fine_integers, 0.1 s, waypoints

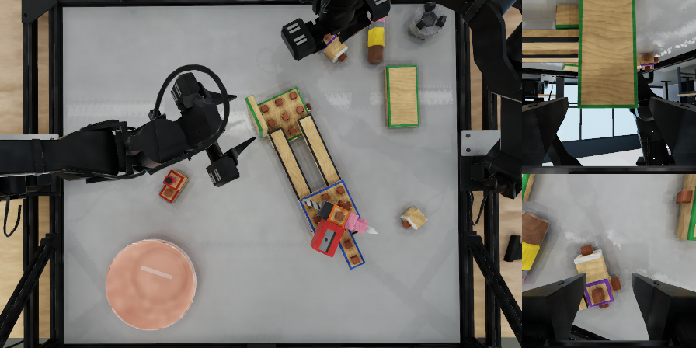R 252 -142 64, -18 -8 -98, -44 90 1, 46. L 97 34 125, 36 -79 -50, 91 41 1, 77. Camera -5 -6 716, 1 1 -100, -1 -100 -1
25207,-14166,6427,6710,-28707,551,4568,9711,3373,12520,11824,18182,-6743,7658

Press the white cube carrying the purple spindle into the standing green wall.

25941,-14816,6384,8283,-28051,963,4745,9656,3402,12477,11835,18184,-6723,7752
